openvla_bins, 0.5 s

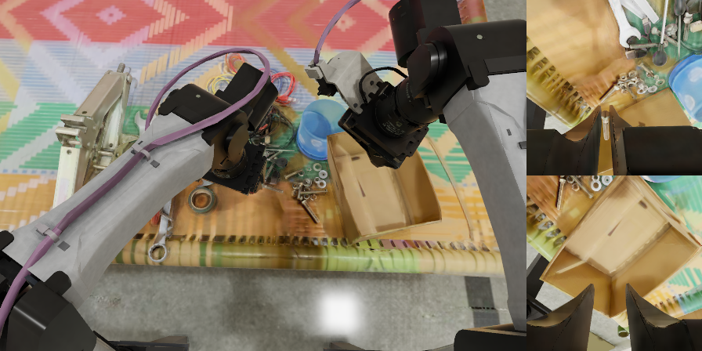R 176 -36 550, -18 18 97, 59 -77 25, 30. L -14 12 624, 5 24 97, 34 -92 20, 8. Camera 703, 0 -34 -94

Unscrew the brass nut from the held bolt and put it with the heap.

151 136 113 133 129 162 87 167 129 145 137 128 128 0
